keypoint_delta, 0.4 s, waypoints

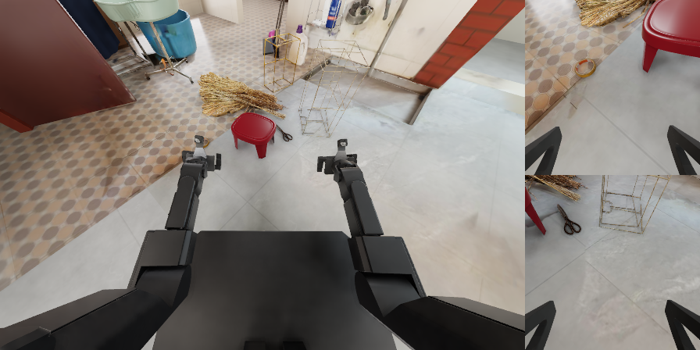R 297 520 383, 8 54 84, 99 -13 -1, 99. L -251 514 396, -11 54 83, 98 17 1, 99. Base. Camera 773, -1 87 50, 100 1 0

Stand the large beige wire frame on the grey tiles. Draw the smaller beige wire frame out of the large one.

B508495500
